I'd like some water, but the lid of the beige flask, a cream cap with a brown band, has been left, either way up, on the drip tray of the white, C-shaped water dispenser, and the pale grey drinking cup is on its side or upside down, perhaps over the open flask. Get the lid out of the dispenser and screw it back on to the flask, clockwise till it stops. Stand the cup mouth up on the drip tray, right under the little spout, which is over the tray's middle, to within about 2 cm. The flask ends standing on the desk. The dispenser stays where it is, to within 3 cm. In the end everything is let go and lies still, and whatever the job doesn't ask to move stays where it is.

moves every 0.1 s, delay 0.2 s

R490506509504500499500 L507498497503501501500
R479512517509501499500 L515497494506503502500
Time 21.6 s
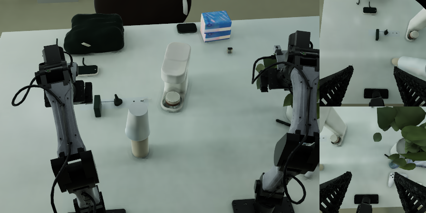C549 R594709451498588548600499506094 L431710436497588547600498509094

R471518524512501500500 L521496492507505503500
R470512527516502500500 L523493492509505503500
R473505531518503500500 L520491494509504502500
R473505533519504501500 L518495495508504502500
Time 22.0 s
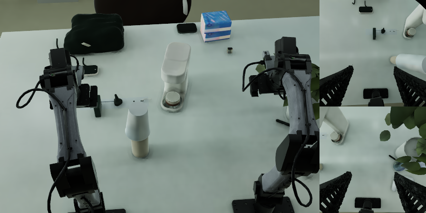C549 R585719454496587549600499510094 L438711434500587550600499503094

R472506533519504501500 L517496496508504501500
R473506531519504502500 L518496495508504501500
R474507531517504502490 L516494496508503501500
R476508530515504502490 L514494496508503501500
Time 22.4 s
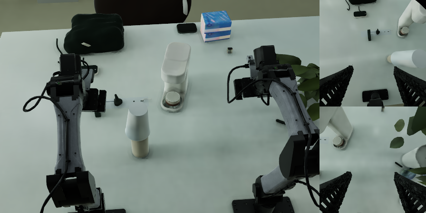C549 R575727461496583556599497511094 L444711432503584554600500495094

R477511530513504502494 L512494497508502501500
R474516530513504501500 L513495496508503501500
R471520529514503501500 L516495496509504500500
R468518527515503502500 L516495496509504500500
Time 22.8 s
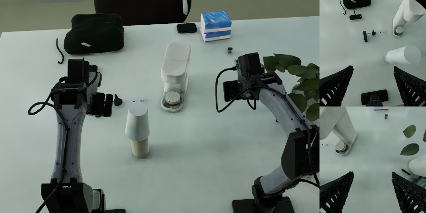C549 R568732467496578563599497511085 L449711430505582557599500490094

R467514527518503503500 L517495496509505500500
R467511528519504504500 L517494496509505500500
R467512527519504504500 L516494496510504500500
R467511527519504504500 L515494496510504499500
